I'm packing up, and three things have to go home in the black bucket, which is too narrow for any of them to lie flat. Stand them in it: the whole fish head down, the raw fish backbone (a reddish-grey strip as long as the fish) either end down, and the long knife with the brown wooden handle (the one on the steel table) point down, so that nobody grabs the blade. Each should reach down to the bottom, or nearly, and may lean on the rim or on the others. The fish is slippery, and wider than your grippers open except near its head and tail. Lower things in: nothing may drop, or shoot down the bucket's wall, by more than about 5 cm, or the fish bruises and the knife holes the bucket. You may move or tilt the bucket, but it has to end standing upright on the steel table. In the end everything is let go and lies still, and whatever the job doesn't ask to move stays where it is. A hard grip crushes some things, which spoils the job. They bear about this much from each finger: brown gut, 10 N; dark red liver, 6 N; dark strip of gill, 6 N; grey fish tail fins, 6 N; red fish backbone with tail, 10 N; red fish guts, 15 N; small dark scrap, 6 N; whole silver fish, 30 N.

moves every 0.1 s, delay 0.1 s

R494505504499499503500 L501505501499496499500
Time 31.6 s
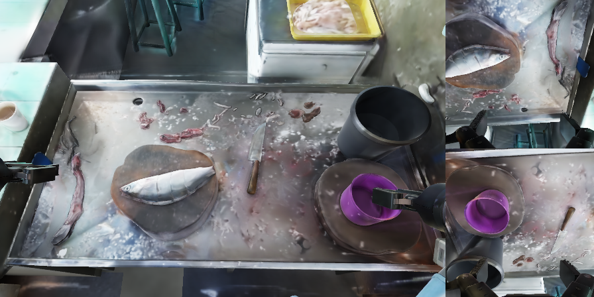C563 R588639293504588547400501507087 L399638308504588548401498511088

R488510509498497506500 L501510503499491499500
R479519517496495512500 L502520505497484497490
R474523521495493515500 L503526507497479497490
R464532527493491520494 L505534509495473495480
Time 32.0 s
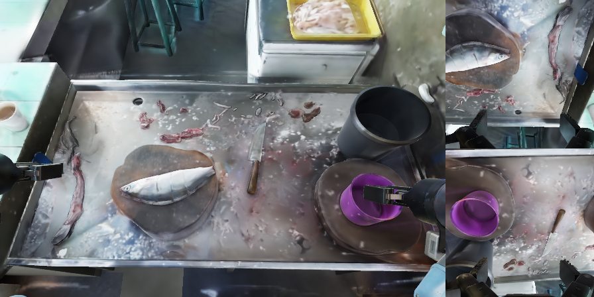C563 R582645298491590542401489502087 L400643310499589546400502494079

R458536531492490523494 L506539510495468495489
R453542536491489526491 L506543511494465494480
R451543538490488527500 L506544511494464494489
R450544538490487528494 L506544512494464494480
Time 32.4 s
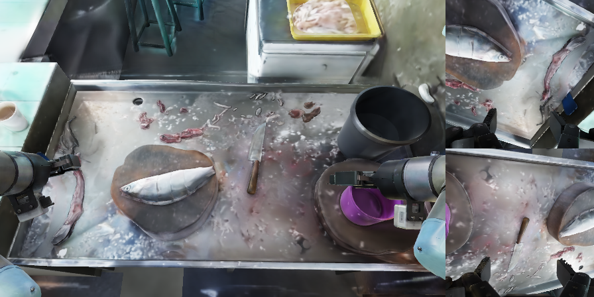C563 R565659309458586528409459492079 L402658314488592537412507453059

R450543538490487528500 L506544511494464494488
R450543538490487528494 L506543511494464494480
R449543539490487528500 L507543511494464494489
R450543538490488528494 L507544511494464494480
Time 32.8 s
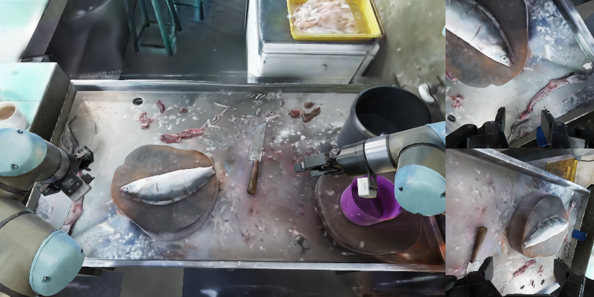C563 R546675323427568507431428487073 L404674318481596522443508419038

R451544538490488528500 L507543511494464494489
R451544538490488528494 L507543511494464494479
R451544539491487528500 L507542512494464494488
R453543536491488526494 L506546511495468494482
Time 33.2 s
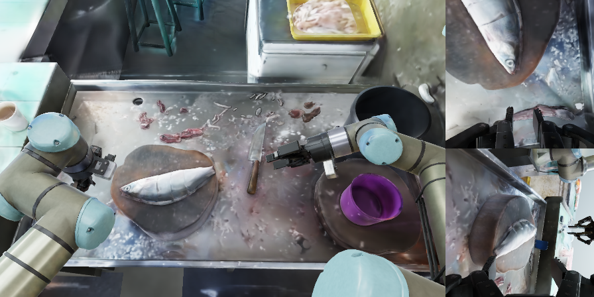C563 R528691336409538487463408490067 L407690322482598506485504401017

R456544534492489525500 L503550509496472495492
R467544524493492518500 L499551505498483497492
R476545517496495513500 L496549502498491499500
R486541507498498506500 L495544500
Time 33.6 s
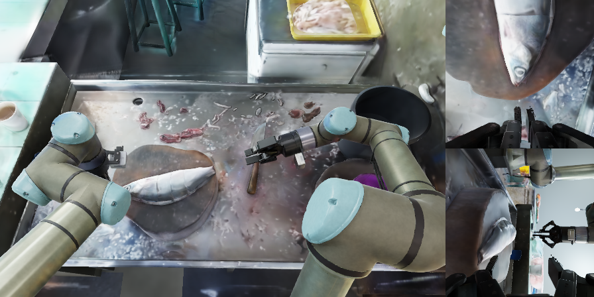C563 R515707345404513474487401496064 L407707324486599499511500401008

R490539504499499503500 L495542499
R495536500 L495532499
R495537499 L496524499
R497530499 L498512500
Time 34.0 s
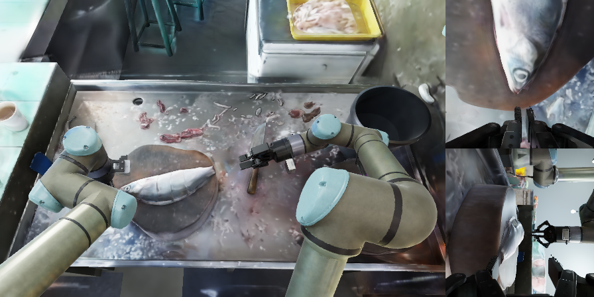C563 R512720346404511473490401497064 L405720324486599498512500401008

R497523499 L499506499
R498511500
R499505500
R499501500
